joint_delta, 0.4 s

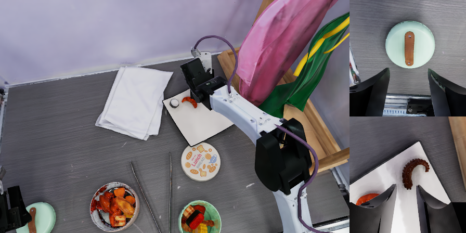R joints 17 137 113 -30 29 19, 562 -205 50, 63 -31 -71, -26 -95 18, 32. L joints 25 83 61 -52 7 22, 250 418 102, 29 1 -96, 5 -100 1, 57. Camera 147 2 769, 42 -10 -90, -22 -98 0

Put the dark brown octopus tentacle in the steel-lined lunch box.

R484496429617479472499 L500500500500500500501
